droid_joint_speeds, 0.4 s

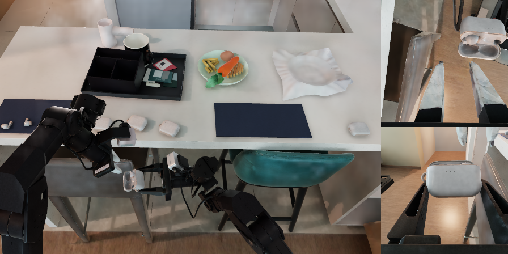R joints 39 165 -107 -73 63 14, 369 159 18, -22 97 10, 98 22 0, 59. L joints -7 129 -114 68 -22 60, 390 221 63, 13 -37 -92, -94 -34 0, 30. Camera 5 15 751, 61 2 -79, 6 -100 2

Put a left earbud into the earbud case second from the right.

[0.00, 0.00, 0.00, 0.00, 0.00, 0.00, 0.81, 0.40, -0.21, 0.51, -0.59, -0.20, -0.29, 0.70]
